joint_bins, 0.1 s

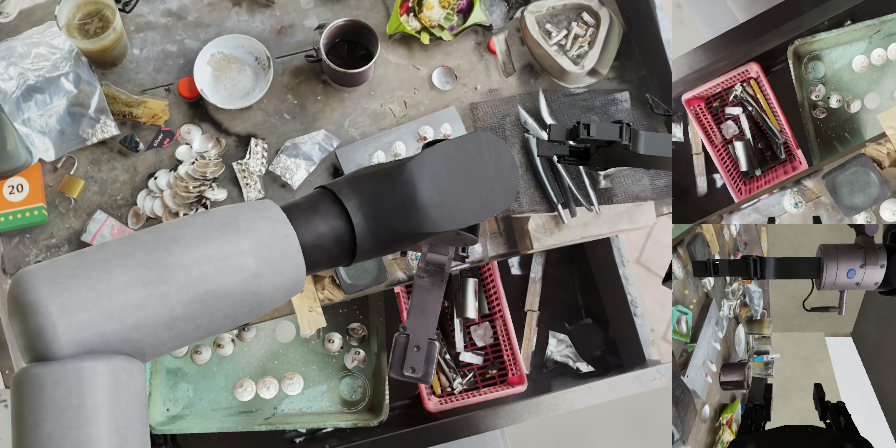R joints 56 68 -101 -70 -57 -41 -69, 403 -258 287, 36 93 0, 0 0 100, 40. L joints -88 -7 113 -72 11 -33 -62, 347 -106 187, 1 0 -100, 43 90 0, 36. Camera 179 44 1116, 23 -6 -97, -26 -96 0

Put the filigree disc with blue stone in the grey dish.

128 128 128 128 128 128 128 145 130 127 129 130 130 128 129 128
